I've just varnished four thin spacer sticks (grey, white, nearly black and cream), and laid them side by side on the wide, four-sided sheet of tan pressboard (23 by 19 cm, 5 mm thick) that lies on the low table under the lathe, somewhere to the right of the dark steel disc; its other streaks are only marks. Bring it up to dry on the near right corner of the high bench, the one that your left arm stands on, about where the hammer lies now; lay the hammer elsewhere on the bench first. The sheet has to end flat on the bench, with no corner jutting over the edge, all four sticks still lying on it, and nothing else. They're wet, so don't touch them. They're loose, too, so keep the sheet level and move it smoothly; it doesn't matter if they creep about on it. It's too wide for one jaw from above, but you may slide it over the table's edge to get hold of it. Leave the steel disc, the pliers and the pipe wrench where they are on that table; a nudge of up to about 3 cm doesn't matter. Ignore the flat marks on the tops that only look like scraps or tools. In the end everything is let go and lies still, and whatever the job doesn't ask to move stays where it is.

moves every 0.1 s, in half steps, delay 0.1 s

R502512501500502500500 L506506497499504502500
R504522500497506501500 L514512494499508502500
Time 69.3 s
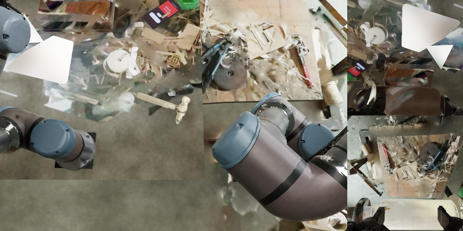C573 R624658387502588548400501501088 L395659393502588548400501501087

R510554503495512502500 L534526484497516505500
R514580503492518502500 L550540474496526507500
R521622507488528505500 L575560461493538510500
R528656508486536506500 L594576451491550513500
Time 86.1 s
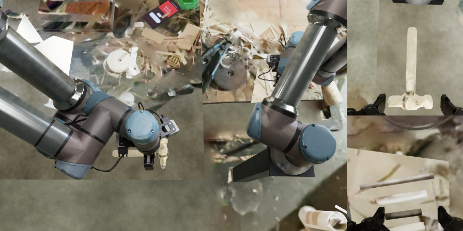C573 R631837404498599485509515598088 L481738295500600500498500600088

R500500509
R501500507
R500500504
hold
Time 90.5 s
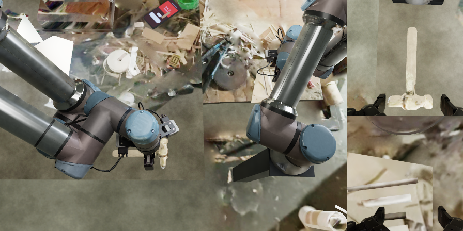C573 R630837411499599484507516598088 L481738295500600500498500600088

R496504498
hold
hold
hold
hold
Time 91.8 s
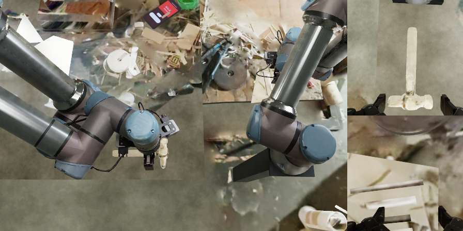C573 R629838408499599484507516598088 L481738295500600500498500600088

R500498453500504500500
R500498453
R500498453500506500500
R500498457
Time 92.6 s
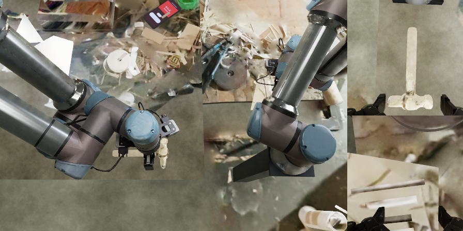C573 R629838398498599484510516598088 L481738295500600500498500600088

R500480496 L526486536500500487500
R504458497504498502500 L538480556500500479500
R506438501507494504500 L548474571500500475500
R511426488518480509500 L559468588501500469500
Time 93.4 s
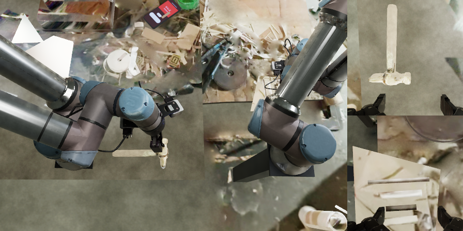C573 R631827393492600494497506600088 L492732310519598500498501600088

R530446405579410542483 L576456620502500458500
R532454397587416544483 L576456620502500458500
R533462388595422551487 L576456620502500458500
R535474378607440559483 L574458617501498460500
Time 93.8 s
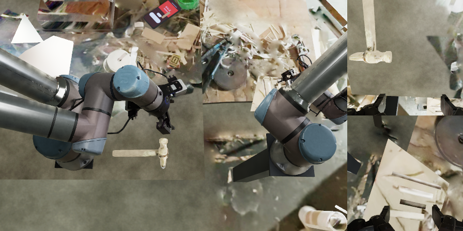C573 R634821383474595515467477591072 L501727324535594500499500600088

R537484370616454567485 L572458611500498462500
R537498372626472574482 L562464596502500467500
R536512374637486580485 L555468584502500471500
R531534396642504578485 L540476565502500476500
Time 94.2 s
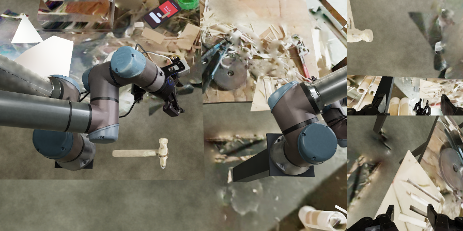C573 R637821371450581532459445573058 L509723337549587501498500600088

R525554418647518576488 L531480548500500482500
R519568447642530569489 L522488532499500488500
R512580473634540560492 L513492518499500493500
R510572490612540546495 L508496511
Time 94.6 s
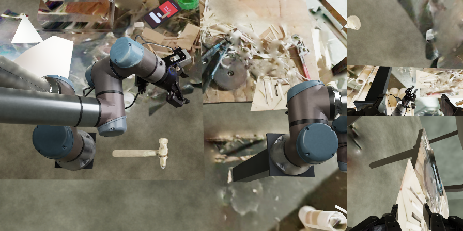C573 R638827361432543560480411540045 L513720343556583501498500600088

R506562501582536533500 L504496505
R504540505551526518500 L503498504
R503526504528516511500
R502514501515508506500
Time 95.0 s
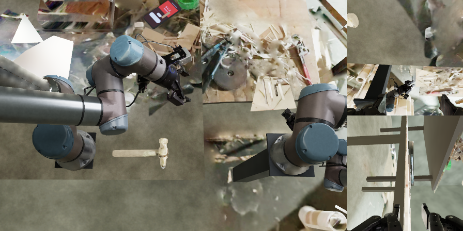C573 R639834361439505579498400505040 L514720344557582501498501600088

R502508501507504504500
hold
hold
hold
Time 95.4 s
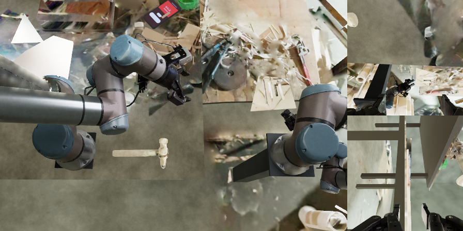C573 R639835361441500580500400500040 L514720344557582501498501600088

hold
hold
hold
hold
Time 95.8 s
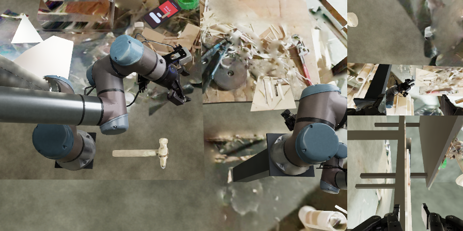C573 R639836361441500581501400500040 L514720344557582501498501600088

R496498503
R494498506
R486498518500500500495
R481500526500500500495
R475500534500500500491
R469500540500500500491
R467500541500500500491
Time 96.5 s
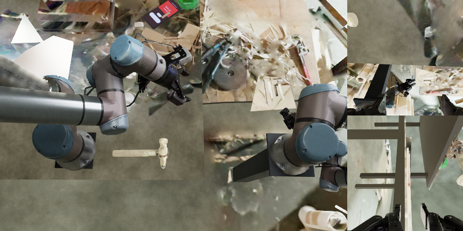C573 R637836363441500581501400500036 L514720344557582501498501600088

R466500543500500500493
R471500537500500500494
R475500530500500500495
R482500520500500500484
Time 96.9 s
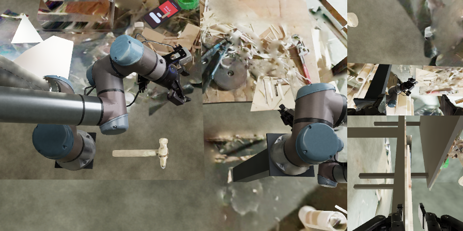C573 R634836368441500581501400500029 L514720344557582501498501600088

R489500512500500500485
R494500508500500500473
R495500504500500500474
R497500501500500500482
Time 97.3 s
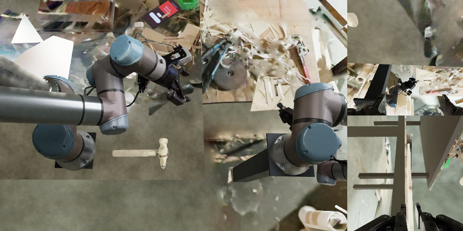C573 R632836370441500581500400500016 L514720344557582501498501600088

R498500499500500500487
R500500500500500500494
R501498498500500500495
R501498498500500500495
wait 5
R502498501
R502494501
R499484502
R497474501500498500495
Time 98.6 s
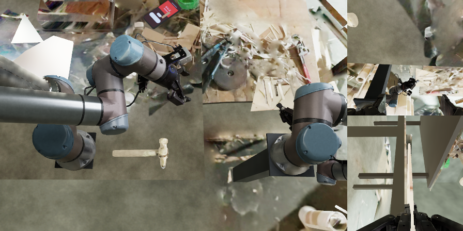C573 R632835370441500581500400500006 L514720344557582501498501600088

R489458499500494500495
R481446497500490500495
R470428493500482500495
R457412491500478500495
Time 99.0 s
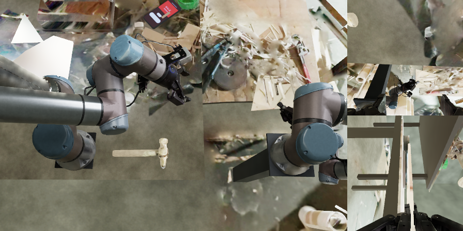C573 R631831370439500579500400500006 L514720344557582501498501600088

R443396488500470500495
R433382485500464500495
R419370482500456500495
R409364479500450500495
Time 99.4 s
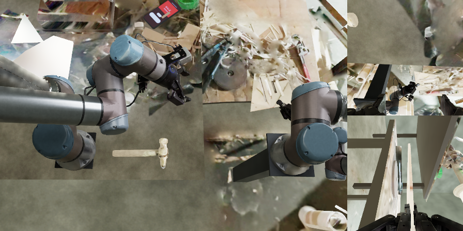C573 R625819369431500572500400500006 L514720344557582501498501600088

R401358477500446500495
R395356476500442500495
R392354474500440500495
R390352473500440500495
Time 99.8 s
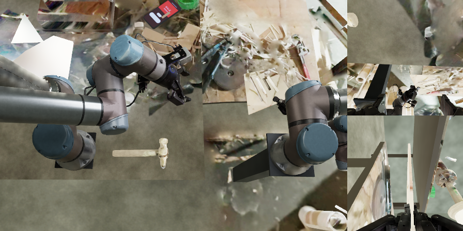C573 R614802366417500555500400500006 L514720344557582501498501600088

R390352473500440500495
R390352473500440500495
R391352471499440502495
R391352471499440502495
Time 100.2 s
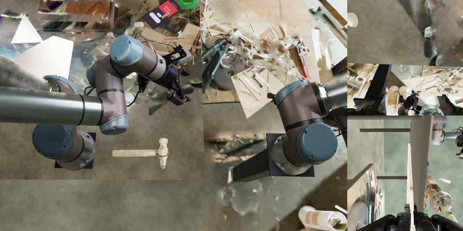C573 R601785363406500533500400500006 L514720344557582501498501600088

R389358470499440502495
R389362470500440500495
R384376470500442500495
R382388471500442500495
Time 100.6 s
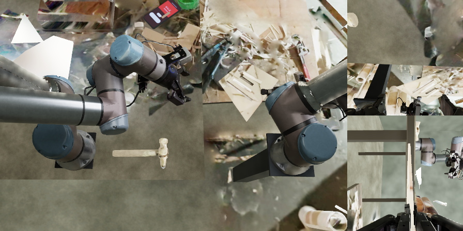C573 R588767360400500509500400500006 L514720344557582501498501600088

R375406472500446500495
R370422471500448500495
R366444471500450500495
R361460471500452500495
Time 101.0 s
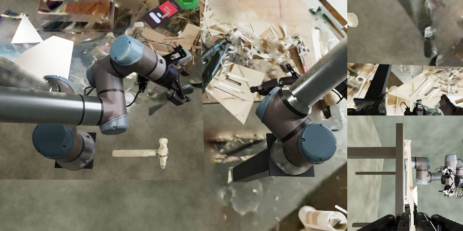C573 R574755357401500485500400500006 L514720344557582501498501600088

R355480470500454500495
R350494470500456500495
R352502471500458500495
R356508473500460500495
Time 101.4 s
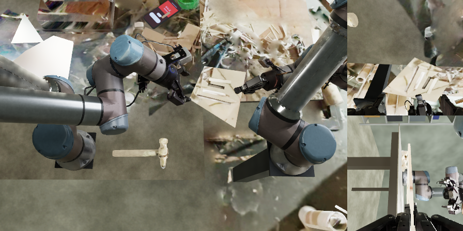C573 R557752353406500467500400500006 L514720344557582501498501600088

R368510475500464500495
R381510477500468500495
R399510480500474500495
R414508483500478500495
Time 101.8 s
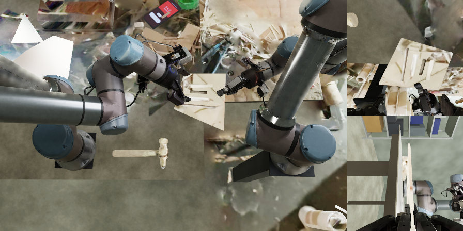C573 R541753350412500452500400500006 L514720344557582501498501600088

R434508487499484502495
R451506490499488502495
R469504495499492502495
R481504497
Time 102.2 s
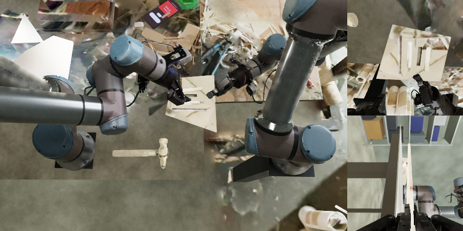C573 R532754349416500446500400500006 L514720344557582501498501600088

R489502499
R494502499
hold
hold
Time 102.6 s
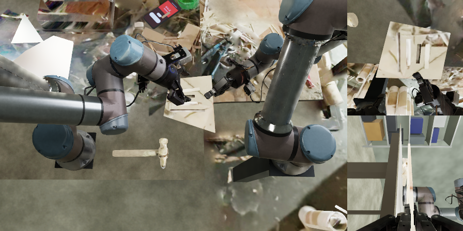C573 R531754348417500444500400500006 L514720344557582501498501600088

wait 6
R504504500
R505508498
R511518497499504502495
R514524494
R514528494
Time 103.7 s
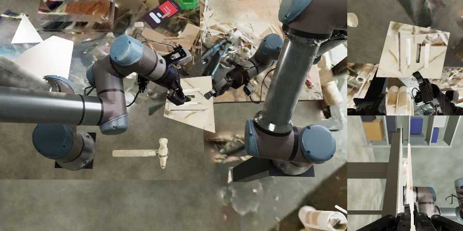C573 R531755348417499445501400500006 L514720344557582501498501600088

R512528495501504503495
R508524498
R505518498
R503512499
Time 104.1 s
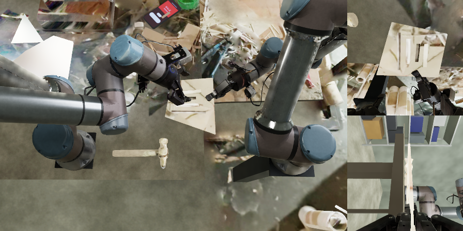C573 R532758348416499446501400500006 L514720344557582501498501600088

R501508498
R501504498500500500516
R501504498500500500516
R501502498500500500530 L501502503499494502500
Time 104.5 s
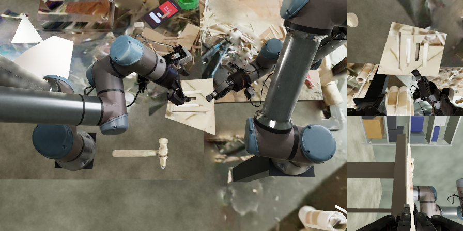C573 R532759348416498447502400500006 L514720344557582501498501600088

R500500500500500500530 L502506505497486505500
R507500504500500500523 L502514513493468512500
R511500508500500500513 L505520521490452519500
R530500520500500500505 L505530530485432528500
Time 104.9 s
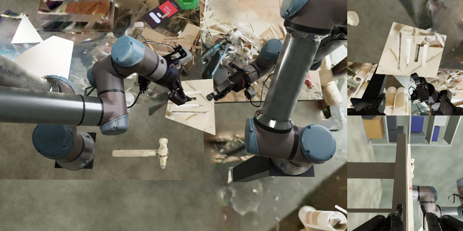C573 R533759348416498447502400500033 L514721345555583503492502600088

R546500529 L506536535482416534500
R567500540 L508540540482406538500
R583500549 L507542542481400540500
R602500552 L506544544480396542500
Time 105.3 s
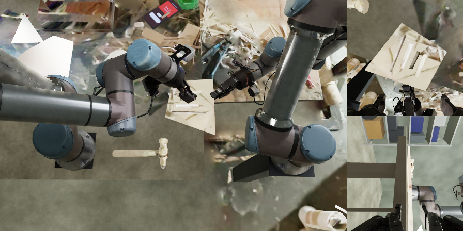C573 R538760351416498447502400500036 L515725349541590512461506592088

R615500552 L506544544480396542500
R632500550 L505546541477394542500
R643500547 L506548540477394542500
R642500540 L503558533477394542500
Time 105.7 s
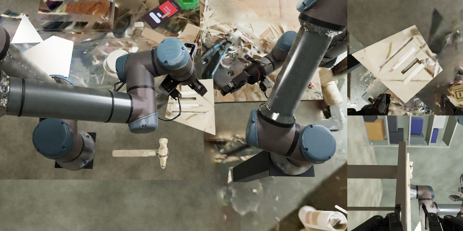C573 R551760357416498447502400500036 L516730354518597516425503566088

R638500535 L502566526477394542500
R612500528 L500572518480400542500
R588498522 L499576511482406538500
R558498515 L499566506486424531500
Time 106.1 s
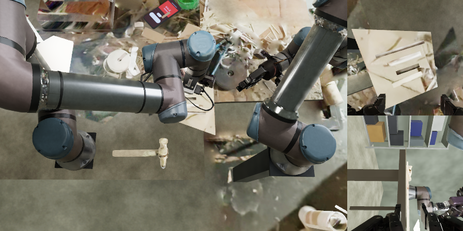C573 R567760361416498447502400500036 L516738357495599510405492529088

R534498509 L499554502488442523500
R518498505 L499536502492462516500
R510498503 L500522500495478509500
R504500502 L500512500497488505500
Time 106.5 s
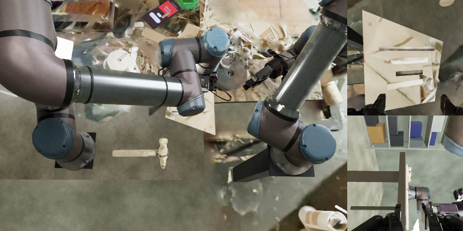C573 R572760363416498447502400500036 L516745357483598501402483504088

L500506500499494502500
hold
hold
hold
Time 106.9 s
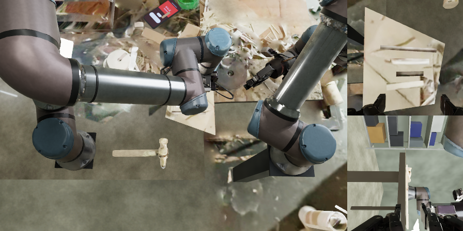C573 R573760363416498447502400500036 L516746357481598500402481500088

hold
hold
hold
hold
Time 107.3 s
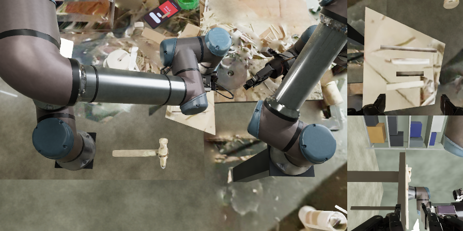C573 R572760363416498447502400500036 L516746357481598500402481500088

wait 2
L507502490
L517506482
L542514459
L565522437
L583532426
L593540420
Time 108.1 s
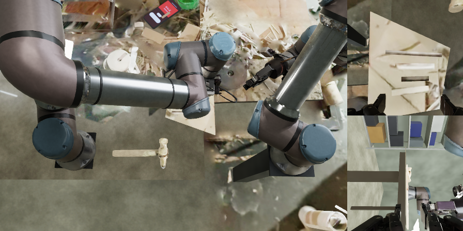C573 R572760363416498447502400500036 L520747354481598500402481500088

L583554433
L572564450
L548566469
L528564481
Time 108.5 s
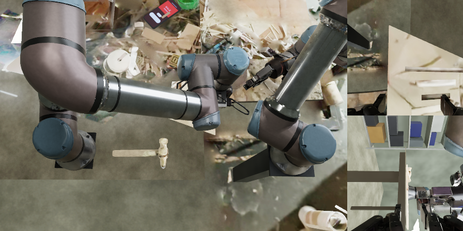C573 R572760363416498447502400500036 L530753346481598500402481500088

L504552488
L488542493
L471530496
L461518497
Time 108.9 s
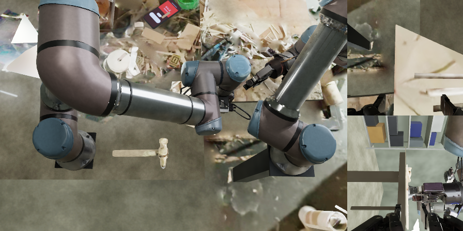C573 R572760363416498447502400500036 L531760344481598500402481500088

L454510498
L451502499
L448498500
L447496501
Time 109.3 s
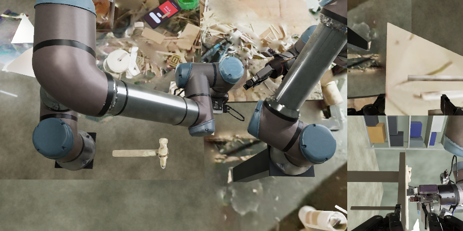C573 R572760363416498447502400500036 L526761344481598500402481500088

L447496501
L447496501
L448498500
L448498500
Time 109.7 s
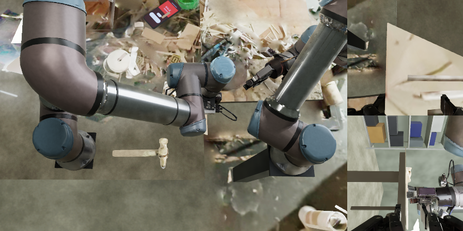C573 R572760363416498447502400500036 L520761344481598500402481500088

L448498500
L447498501
L447498501
L447498501
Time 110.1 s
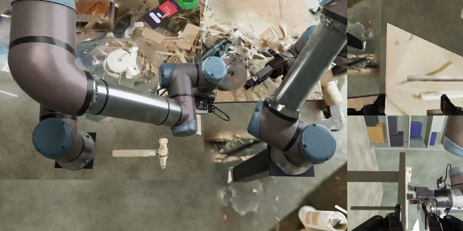C573 R572760363416498447502400500036 L514761344481598500402481500088

L447498501
L445500500
L450500500
L455500499
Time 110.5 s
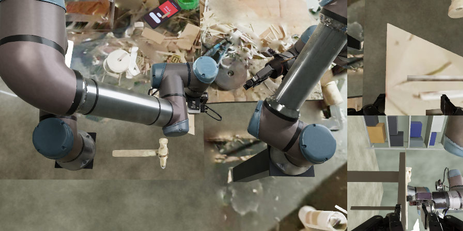C573 R572760363416498447502400500036 L508761344481598500402481500088

L468500501
L478498499
L488490501
L496482500
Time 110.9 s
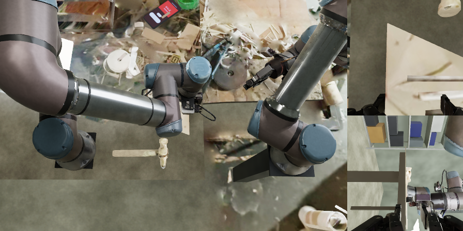C573 R572760363416498447502400500036 L503761344481598500402481500088

L503462506
L509442509
L514422525
L515408540
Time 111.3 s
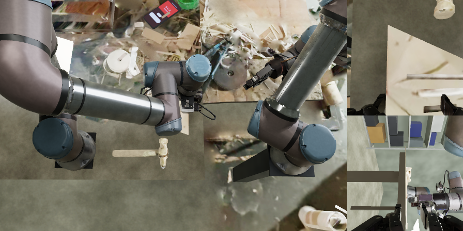C573 R572760363416498447502400500036 L503757344481598500402481500088

L514402555
L514398564
L512414558
L509428550
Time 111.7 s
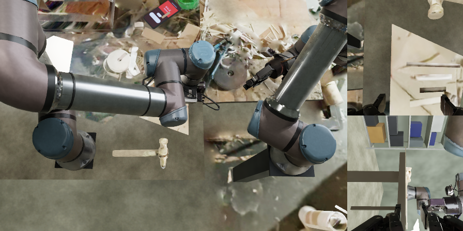C573 R572760363416498447502400500036 L505747350481598500402481500088

L506450535
L504468522
L502482513
L501490507
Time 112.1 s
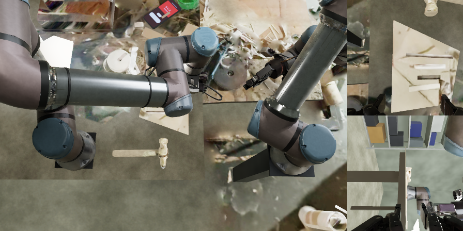C573 R572760363416498447502400500036 L506740354481598500402481500088

L501494503
hold
hold
hold
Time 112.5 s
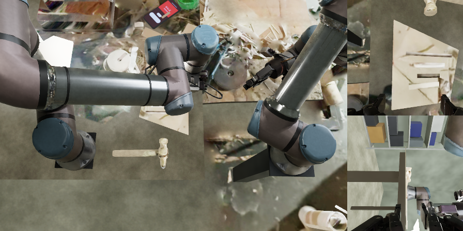C573 R572760363416498447502400500036 L506739355481598500402481500088

hold
hold
hold
hold
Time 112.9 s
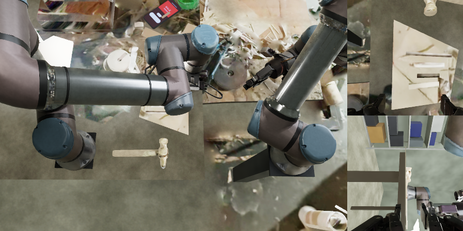C573 R572760363416498447502400500036 L506739355481598500402481500088

hold
hold
hold
hold
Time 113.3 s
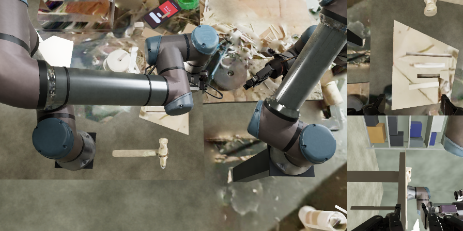C573 R572760363416498447502400500036 L506739355481598500402481500088

hold
hold
hold
hold
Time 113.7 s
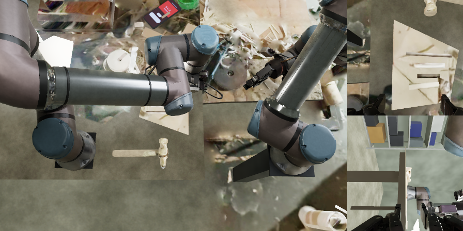C573 R572760363416498447502400500036 L506739355481598500402481500088

done
